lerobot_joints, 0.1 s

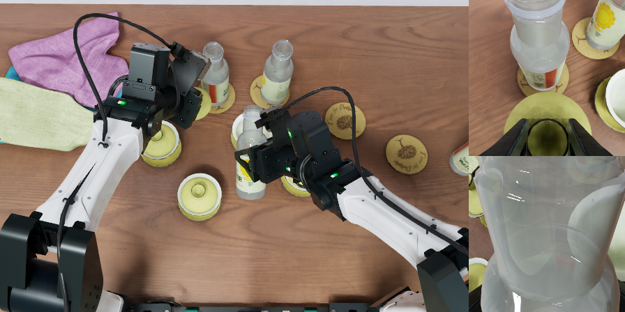R joints 30 90 44 3 -20 16, 323 -3 111, 43 63 -64, 50 -76 -41, 61. L joints -13 95 69 -24 14 16, 422 115 161, 55 -37 -75, -55 -83 0, 27. Camera 23 45 913, 34 -2 -94, 0 -100 2
{"right_j1.pos": 30.2, "right_j2.pos": 89.9, "right_j3.pos": 44.2, "right_j4.pos": 2.8, "right_j5.pos": -20.0, "right_j6.pos": 15.7, "right_grip.pos": 67, "left_j1.pos": -13.1, "left_j2.pos": 95.1, "left_j3.pos": 68.6, "left_j4.pos": -23.6, "left_j5.pos": 14.3, "left_j6.pos": 15.7, "left_grip.pos": 30}

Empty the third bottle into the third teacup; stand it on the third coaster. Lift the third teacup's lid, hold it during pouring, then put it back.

{"right_j1.pos": 30.3, "right_j2.pos": 89.8, "right_j3.pos": 44.0, "right_j4.pos": 3.3, "right_j5.pos": -20.1, "right_j6.pos": 15.7, "right_grip.pos": 54, "left_j1.pos": -13.1, "left_j2.pos": 95.1, "left_j3.pos": 68.6, "left_j4.pos": -23.6, "left_j5.pos": 14.3, "left_j6.pos": 15.7, "left_grip.pos": 17}
